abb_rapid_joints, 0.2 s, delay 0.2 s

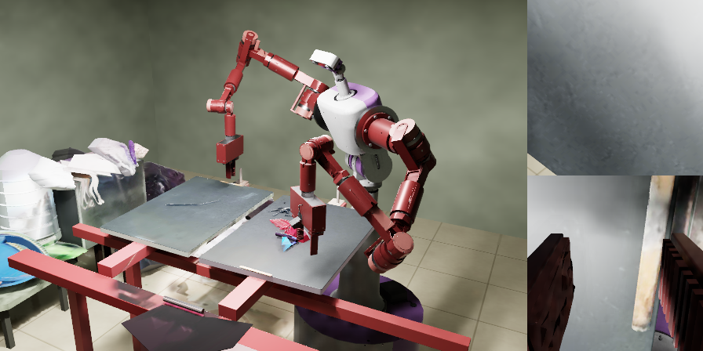R joints 54 56 -40 -103 111 65 101, 396 -334 53, 1 -1 -100, -71 -71 0, 27. L joints 13 54 -53 -115 -74 127 -60, 372 407 78, -2 -1 -100, 0 -100 1, 92. Camera 973 1679 810, -32 -88 -34, -94 34 0
T_ROB_R: MoveAbsJ [53.7,56.2,-40.2,-103.4,110.9,65.3,101.3], vmax, fine, tool0;
T_ROB_R: g_MoveTo 27.0;
T_ROB_L: MoveAbsJ [13.0,53.9,-53.4,-115.5,-74.0,127.5,-60.2], vmax, fine, tool0;
T_ROB_L: g_MoveTo 92.0;

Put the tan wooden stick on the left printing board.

T_ROB_R: MoveAbsJ [54.5,51.8,-42.2,-103.1,111.0,65.3,100.8], vmax, fine, tool0;
T_ROB_R: g_MoveTo 27.3;
T_ROB_L: MoveAbsJ [13.3,53.7,-53.5,-115.7,-74.0,127.4,-60.2], vmax, fine, tool0;
